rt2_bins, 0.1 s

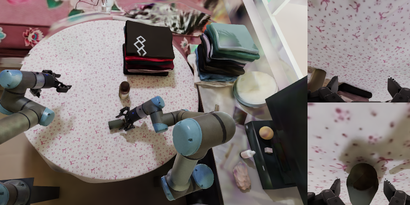R 352 -58 1, -15 69 -71, -98 -20 1, 77. L 554 235 153, 43 -49 -76, 76 65 1, 87. Camera -8 2 1128, 39 -24 -89, -10 -97 21

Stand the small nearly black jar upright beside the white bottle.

0 128 128 128 128 128 128 146 128 128 128 128 128 128 0
